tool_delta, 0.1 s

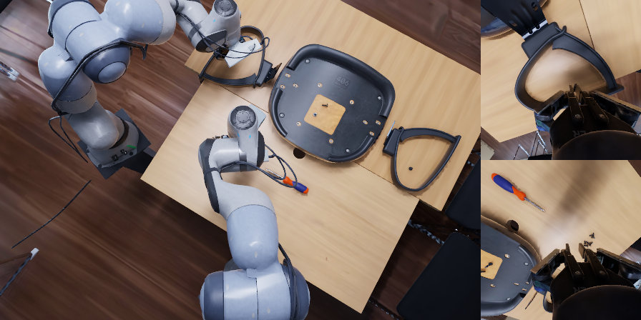R 3 1197 244, -2 100 1, -99 -1 -11, 29. L -39 1267 610, 2 100 2, -83 2 -56, 14. Camera 1347, 0 99 15, 100 0 0

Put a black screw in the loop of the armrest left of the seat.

R487579515502501466499 L490485531497501491486
